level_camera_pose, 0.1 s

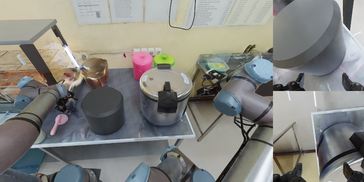R 382 495 438, 2 89 46, -100 0 4, 87. L -447 696 525, 54 84 12, -27 31 -91, 80. Camera 916, 0 72 69, 100 0 0
R595624360502589546400500504087 L388674381554584512473531409080

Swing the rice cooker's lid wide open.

L384661378546585523445548432080
